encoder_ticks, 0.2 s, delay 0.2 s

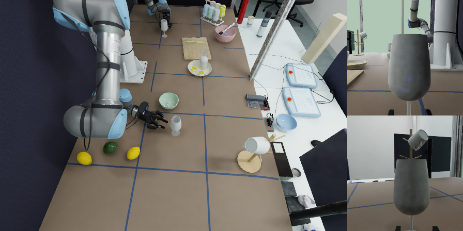R joints -5 -98 107 -139 25 177, 335 -535 61, 93 -35 -12, -35 -94 0, 44. L joints -29 -74 -67 -84 -249 162, 233 592 48, -1 -100 -9, -100 1 0, 44. Camera 418 -1122 1004, -3 57 -82, 100 6 1
1991,935,3263,466,2329,4057,44,1712,1210,1290,1088,-780,3886,44

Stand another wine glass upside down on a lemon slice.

1991,935,3263,466,2329,4057,44,1754,1205,1236,1158,-810,3917,44
